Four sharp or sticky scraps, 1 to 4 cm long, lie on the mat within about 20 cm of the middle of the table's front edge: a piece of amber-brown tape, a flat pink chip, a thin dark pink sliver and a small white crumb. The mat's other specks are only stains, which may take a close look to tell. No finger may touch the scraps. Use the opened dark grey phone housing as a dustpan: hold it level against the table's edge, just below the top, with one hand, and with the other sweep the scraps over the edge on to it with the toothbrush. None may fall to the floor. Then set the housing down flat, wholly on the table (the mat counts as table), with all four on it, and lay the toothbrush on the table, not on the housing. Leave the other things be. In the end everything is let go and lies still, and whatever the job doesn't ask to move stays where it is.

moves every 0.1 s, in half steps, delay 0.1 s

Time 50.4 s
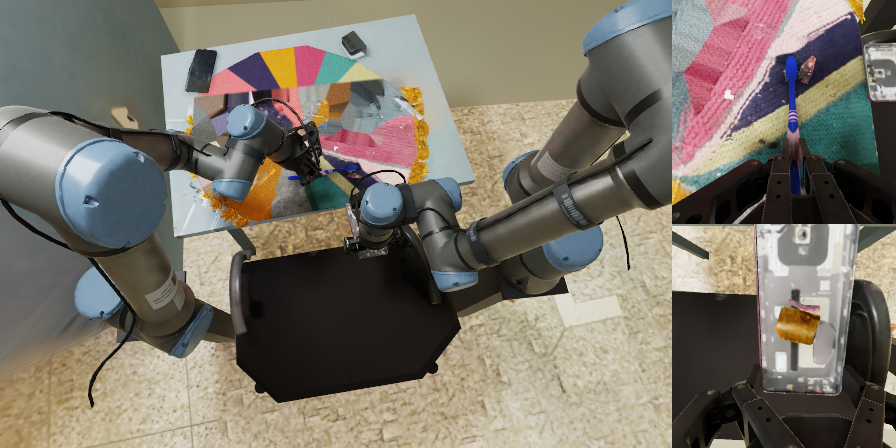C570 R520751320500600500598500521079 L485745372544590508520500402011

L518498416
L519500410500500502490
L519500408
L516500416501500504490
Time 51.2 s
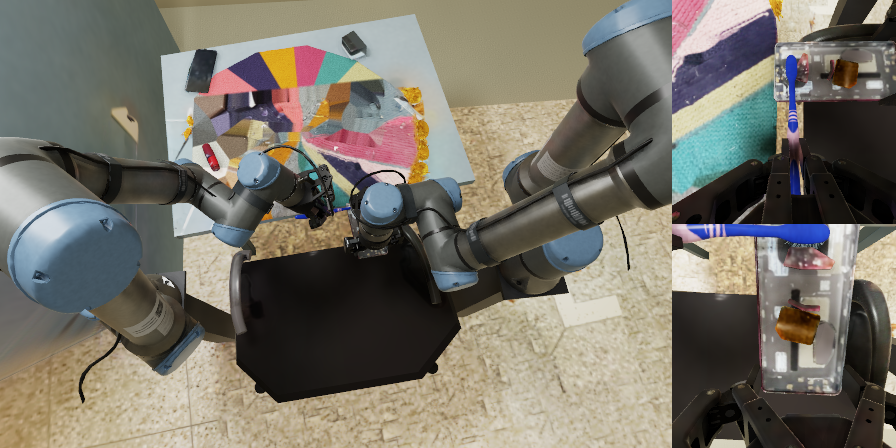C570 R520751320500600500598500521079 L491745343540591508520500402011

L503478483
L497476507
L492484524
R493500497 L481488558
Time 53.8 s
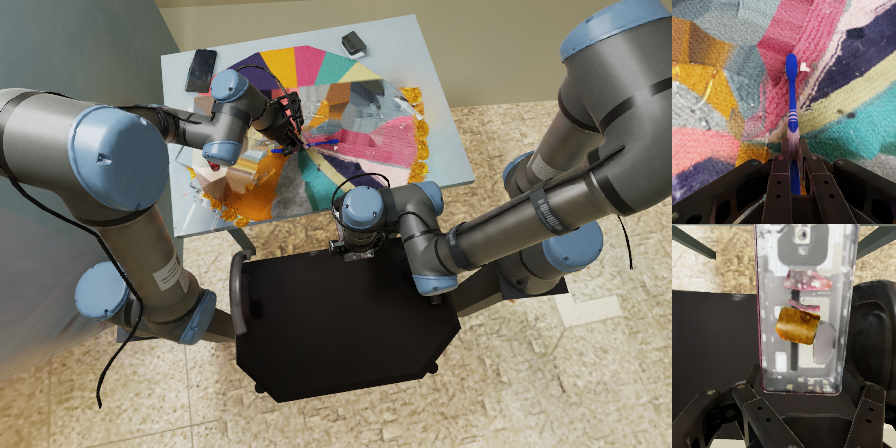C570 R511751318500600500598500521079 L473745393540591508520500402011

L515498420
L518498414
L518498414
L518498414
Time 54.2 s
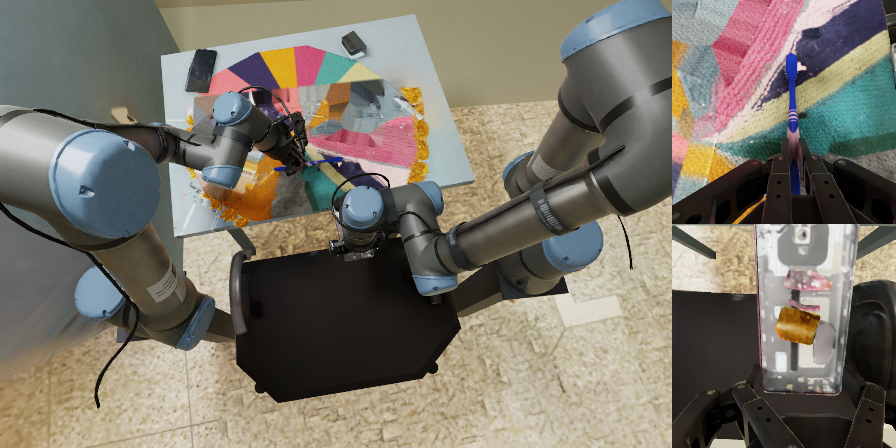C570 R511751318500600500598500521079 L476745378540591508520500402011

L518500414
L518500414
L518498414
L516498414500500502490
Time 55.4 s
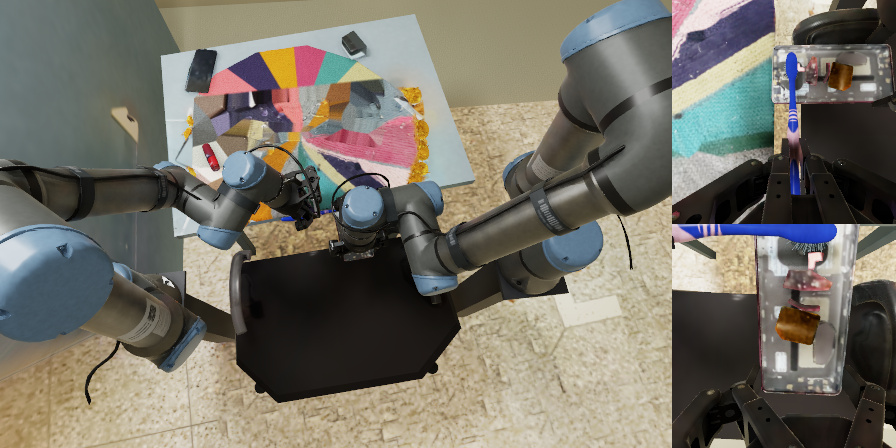C570 R511751318500600500598500521079 L482742343537593507520500402011

L426490543501500496490
L399494560501500494490
L391498565501500492490
L393502565501500494490
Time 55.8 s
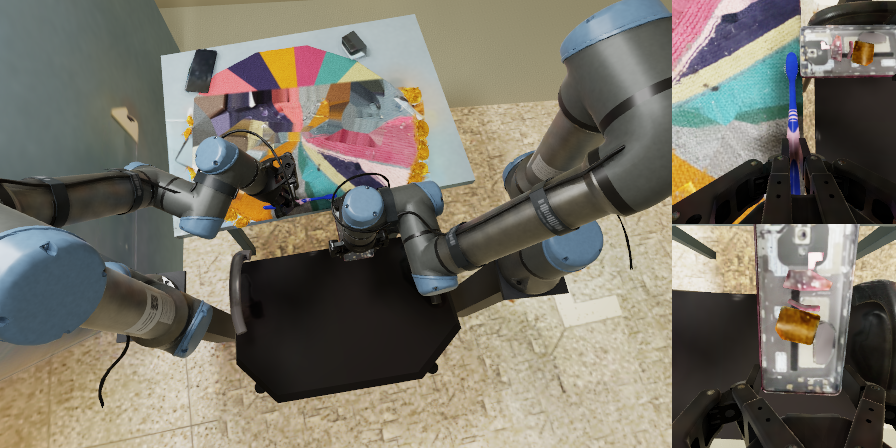C570 R511751318500600500598500521079 L468740351540591508520500402011

L404504557501500496490
L434504540
L456506526
L481504509
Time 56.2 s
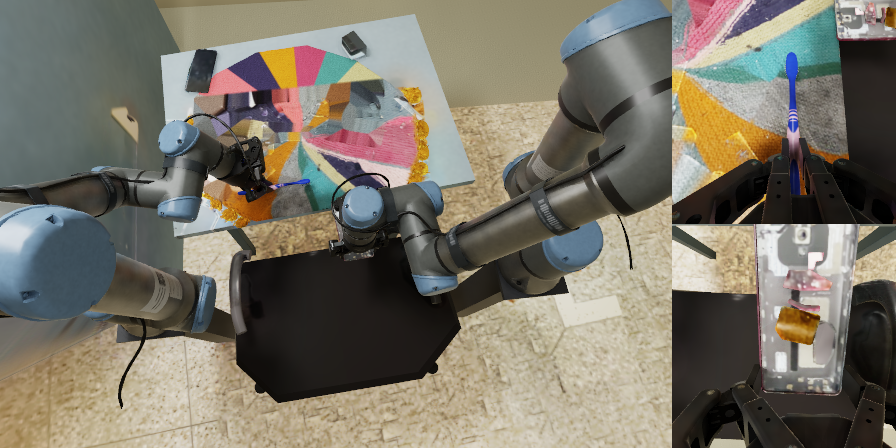C570 R511751318500600500598500521079 L452741361542590508520500402011

L491502506
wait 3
R501494496 L500502500
R503486491 L500504500
R501468494 L500510500
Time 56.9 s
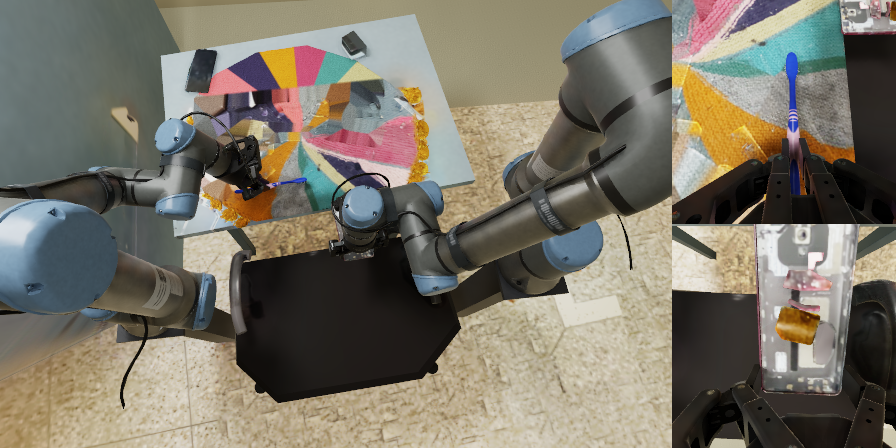C570 R511751318500600500598500521079 L451741362542590508520500402011

R500454500 L500514498
R495460527500500502490 L500516498502500498490
R490474550 L500512498
R484492586 L498510500
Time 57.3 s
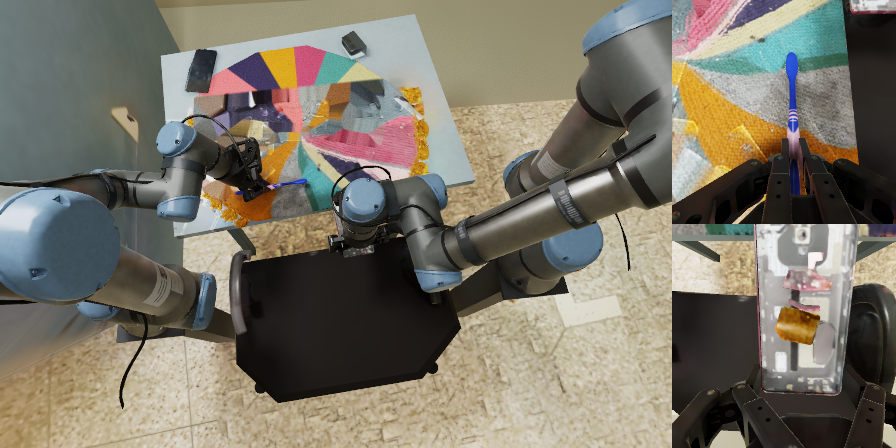C570 R510744321499600500598501521079 L451743362543590509520500402011

R477498605 L500508500
R476506624 L500508500
R475508628 L500508498
R477508626 L500506498
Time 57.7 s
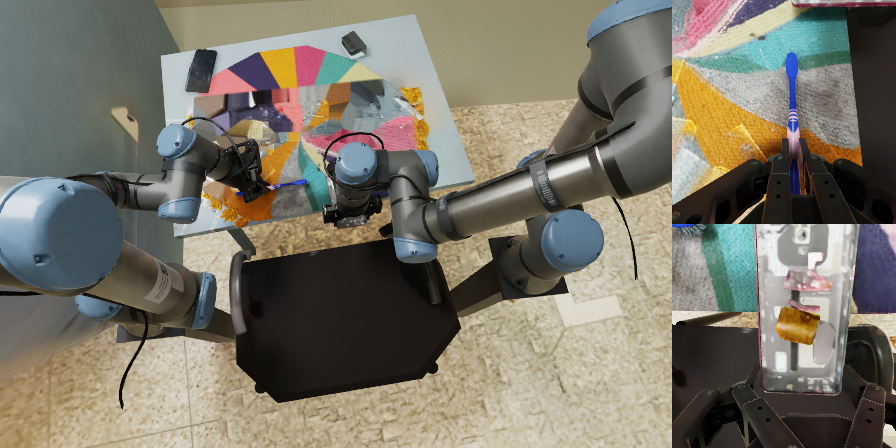C570 R506743340499600500598501521079 L451745362543590509520500402011

R476508622 L500506498
R482510596
R486516575
R494528536
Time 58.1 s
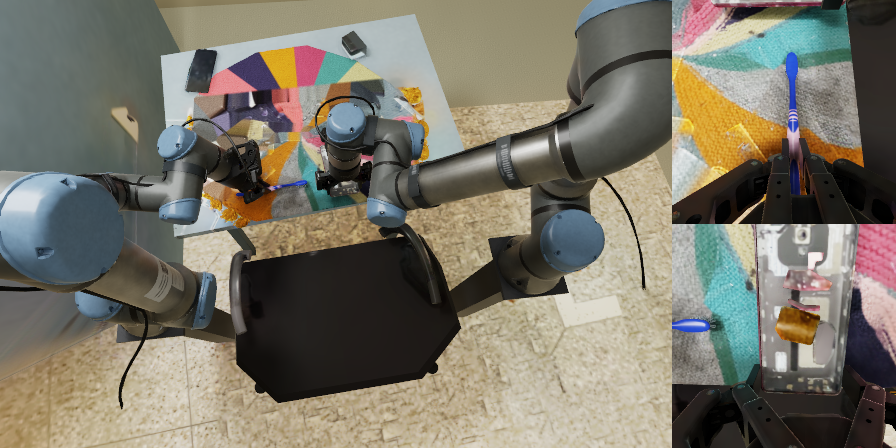C570 R502744361499600500598501521079 L451745362543590509520500402011

R497536517
R500532500
R502524500
R502512498
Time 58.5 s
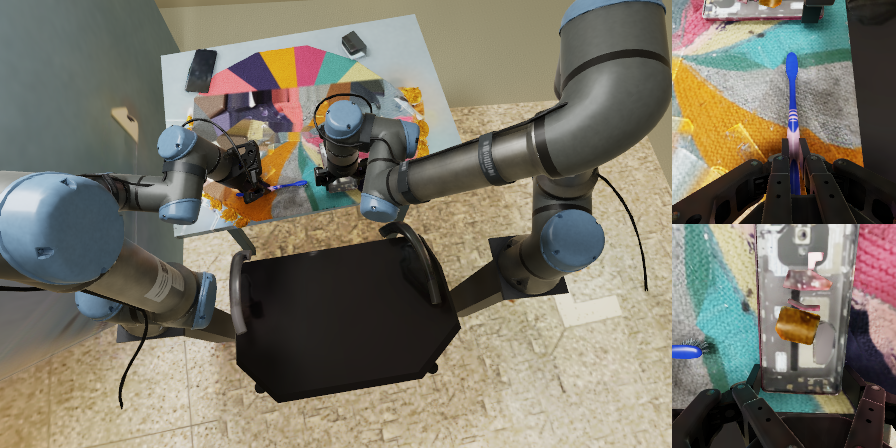C570 R501749365499600500598501521079 L451746362543590509520500402012

R504508497
R503504495
R503504495
R501504496
R502504498
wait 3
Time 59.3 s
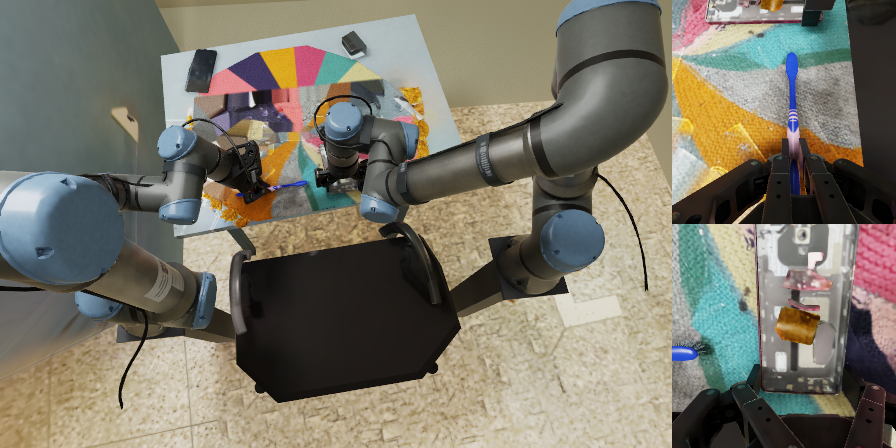C570 R501750365499600500598501521079 L451746362543590509520500402012

R500500500500500500514 L500500500500500500524
R500500500500500500509 L500500500500500500524
R500500500500500500509 L500500500500500500524
R500498500 L500498500500500500514
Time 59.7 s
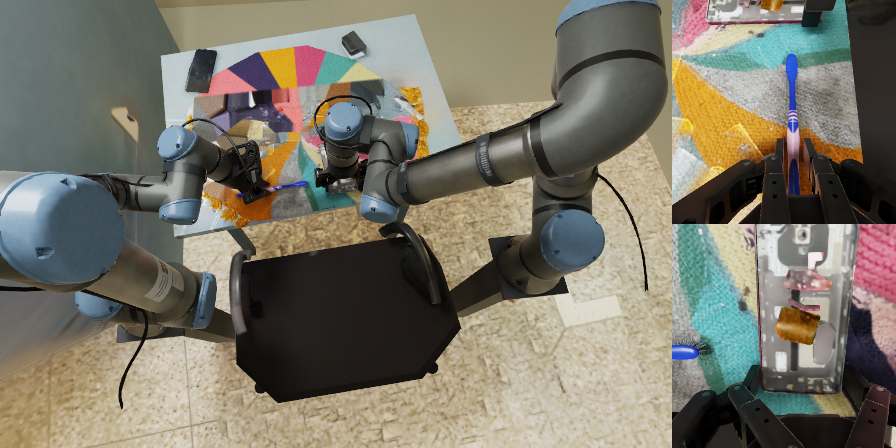C570 R501750365499600500598501521086 L451746362543590509520500402028

R500490498 L498488500
R500480498 L496478499
R499454496 L488452500
R499436494 L482434499
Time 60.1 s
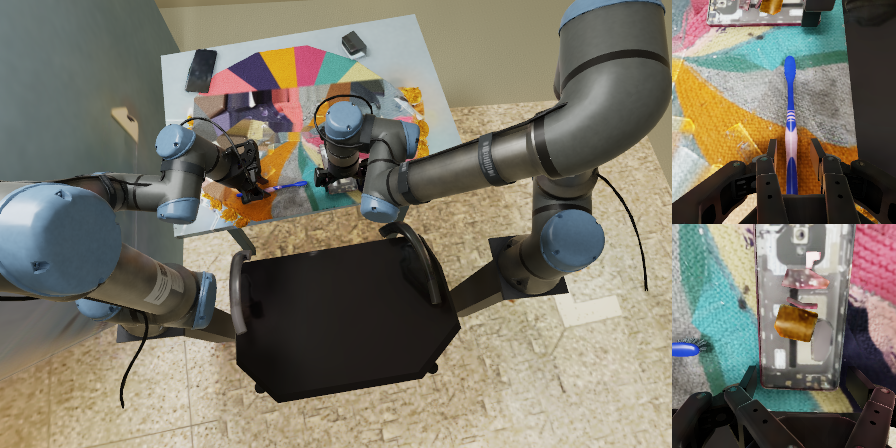C570 R502748364500600500598500521088 L450743361543590508520500402035

R500412488 L461412497
R501402482 L444404493
R501404482 L440408492
R501416482 L446420493
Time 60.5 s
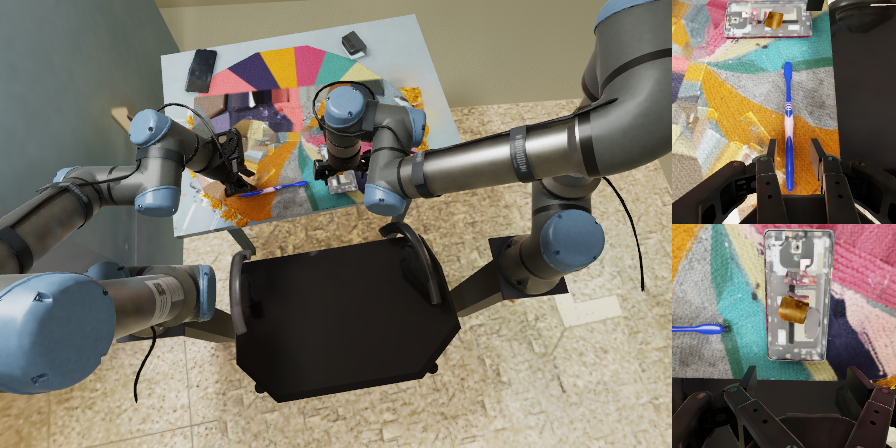C570 R502733362500600500598500521088 L443728360543590508520500402035

R500442488 L462446494
R498458490 L473462498
R499480496 L490484500
R498488498 L496490503
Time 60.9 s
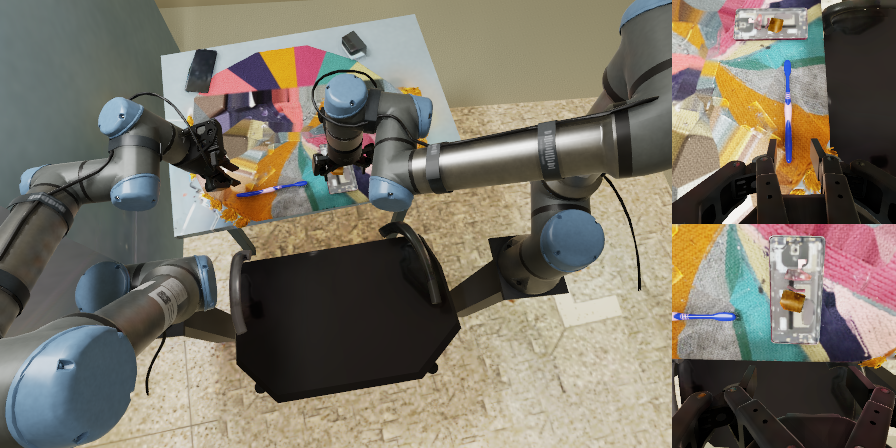C570 R502724360500600500598500521088 L436719358543590509520500402035

R498496500
hold
hold
hold
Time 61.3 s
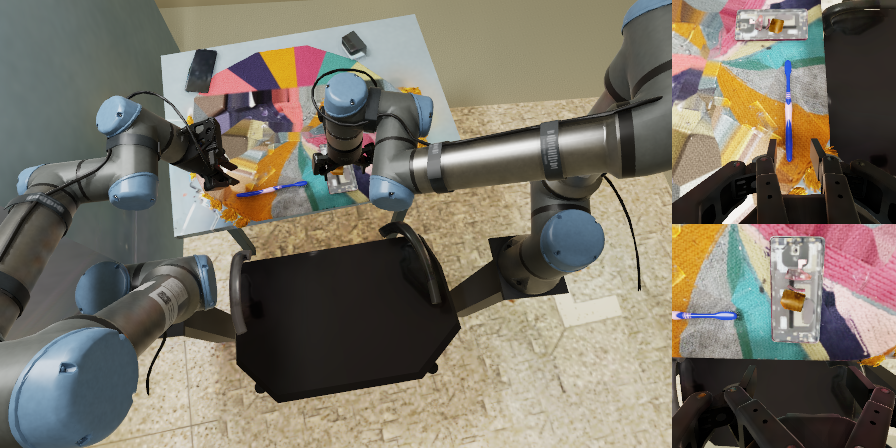C570 R502723360499600500598501521088 L436718358543590509520500402035

hold
hold
hold
hold
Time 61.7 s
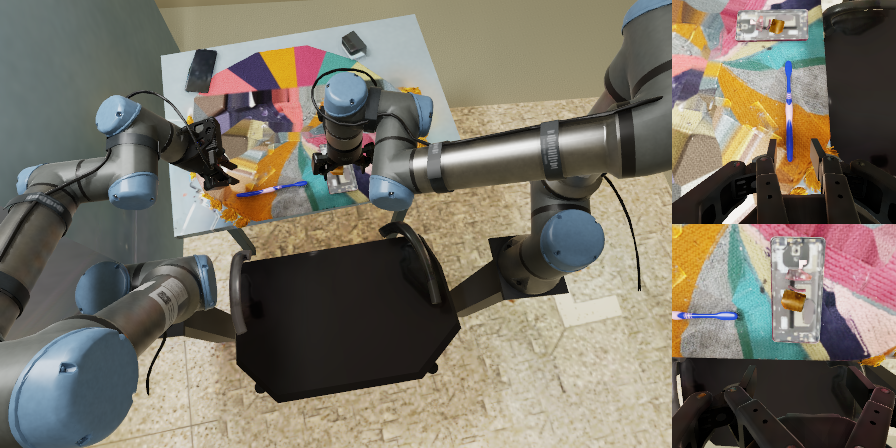C570 R502723360499600500598501521088 L436718359543590509520500402035

hold
hold
hold
hold
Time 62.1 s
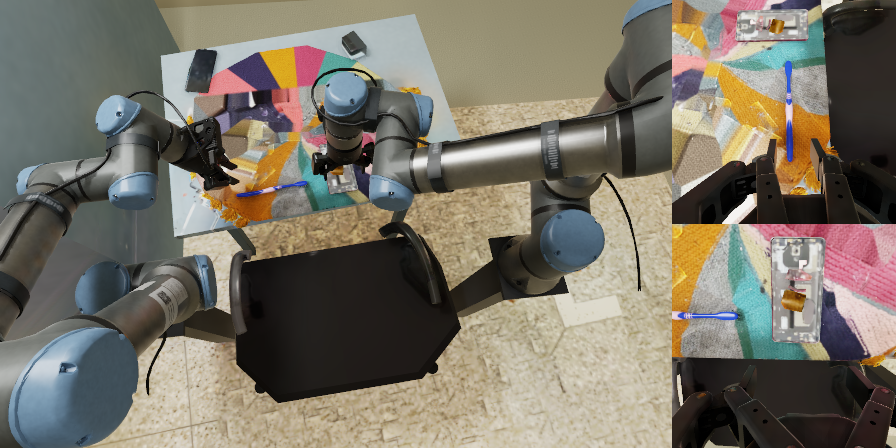C570 R502723360499600500598501521088 L436718359543590509520500402035

done
